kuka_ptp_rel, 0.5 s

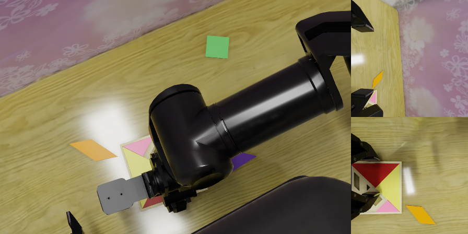R joints -44 -16 98 -97 -60 68 -18, 232 18 26, 5 14 -99, 99 -15 3, 66. L joints 60 10 4 -142 6 27 -4, 262 225 191, 81 -13 -57, -16 -99 1, 107. Camera 177 25 1080, 14 -7 -99, -45 -89 0

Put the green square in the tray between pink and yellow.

R: PTP_REL {A1 -0.13, A2 -0.11, A3 -0.39, A4 -0.53, A5 -0.53, A6 0.59, A7 -0.37}
R: GRIP(51.4)
